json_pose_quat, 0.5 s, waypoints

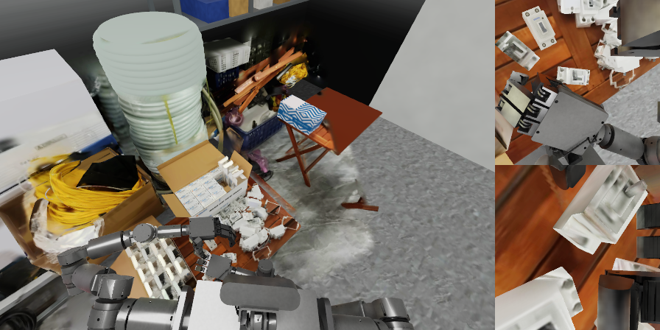R 233 204 41, -2 16 -99, -66 -74 -10, 65, tips -59 -55 143, -76 -128 142, -54 -149 141, -6 -90 64. L 292 175 265, -41 -10 -91, 62 -76 -19, 109, tips -60 56 144, -86 177 130, -66 206 125, -11 105 33. Camera -44 32 1254, 64 2 -77, 7 -100 3
{"right": {"position": [0.233, 0.204, 0.041], "rotation": [0.071, -0.933, 0.352, 0.040], "gripper": 0.065, "thumb": [-0.059, -0.055, 0.143], "index": [-0.076, -0.128, 0.142], "middle": [-0.054, -0.149, 0.141], "ring": [-0.006, -0.090, 0.064]}, "left": {"position": [0.292, 0.175, 0.265], "rotation": [0.024, -0.915, -0.342, 0.213], "gripper": 0.109, "thumb": [-0.060, 0.056, 0.144], "index": [-0.086, 0.177, 0.130], "middle": [-0.066, 0.206, 0.125], "ring": [-0.011, 0.105, 0.033]}}

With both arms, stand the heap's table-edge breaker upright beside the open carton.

{"right": {"position": [0.235, 0.186, 0.094], "rotation": [0.123, -0.927, 0.339, 0.108], "gripper": 0.068, "thumb": [-0.059, -0.056, 0.143], "index": [-0.076, -0.129, 0.142], "middle": [-0.054, -0.150, 0.141]}, "left": {"gripper": 0.112}}
